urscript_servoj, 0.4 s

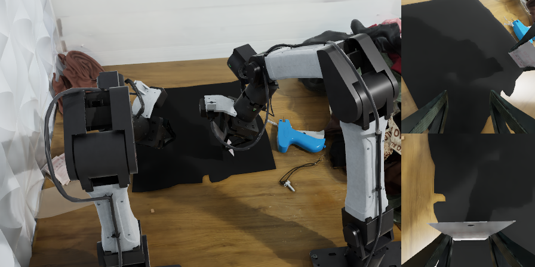R joints 25 110 76 -44 -25 -62, 330 0 72, -1 46 -89, 100 -1 -1, 48. L joints 3 87 45 -17 35 22, 340 149 95, 45 -55 -71, -56 -79 25, 55. Camera -444 143 869, 71 -8 -70, -11 -99 0
servoj([0.4320, 1.9277, 1.3327, -0.7693, -0.4383, -1.0845]) # right
rq_move(131) # right
servoj([0.0487, 1.5121, 0.7770, -0.2944, 0.6052, 0.3893]) # left
rq_move(112) # left

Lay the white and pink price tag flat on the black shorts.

servoj([0.5094, 2.1450, 1.6888, -1.1016, -0.0671, -1.0531]) # right
rq_move(146) # right
servoj([-0.0033, 1.6644, 0.9626, -0.3123, 0.1961, 0.1346]) # left
rq_move(135) # left
